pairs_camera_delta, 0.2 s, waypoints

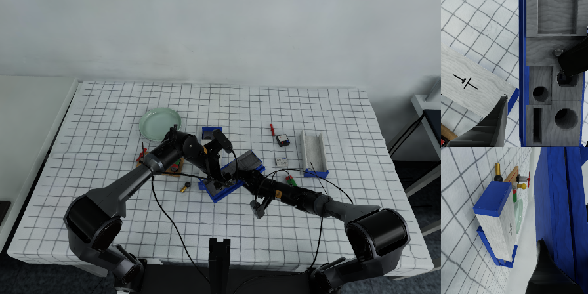R 60 99 872, -84 -27 46, -25 -58 -78, 32. L 0 77 841, 44 41 80, 50 63 -59, 100. Camera 928, 1 -56 -83

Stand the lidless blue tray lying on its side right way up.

R: position x=-3 y=-5 z=-5 rotation rx=+0.5 ry=-1.1 rz=+0.4 grip=-32 | L: position x=+0 y=+0 z=+0 rotation rx=+0.0 ry=+0.0 rz=+0.0
